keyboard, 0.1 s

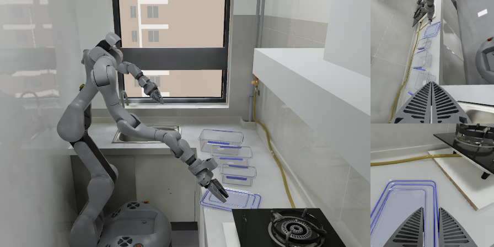R 198 915 1418, 67 69 -27, -38 0 -93, 35. L -164 648 2202, 63 61 -48, -72 69 -8, 0. Base. Camera 978, 0 34 94, 100 0 0

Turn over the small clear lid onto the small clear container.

B 5 0 0.0
